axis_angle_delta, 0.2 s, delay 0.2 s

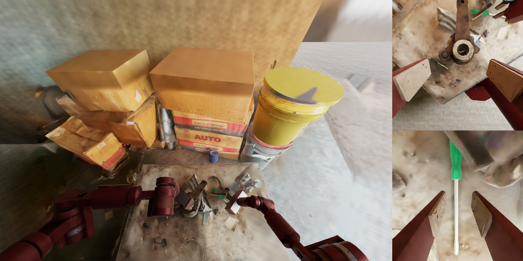R 458 -218 26, 22 23 -95, 72 -69 0, 31. L 414 71 308, 10 -9 -99, -61 -79 1, 74. Base. Camera 228 -1 1014, 66 0 -75, -1 -100 0

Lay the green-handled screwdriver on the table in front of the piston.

right position: 0.3 0.4 -1.1; rotation: -0.42 0.05 0.91 0.2; gripper: 2.4
left position: 0.0 0.0 0.0; rotation: -0.40 0.16 -0.90 0.1
base: 0.0 0.0 0.0
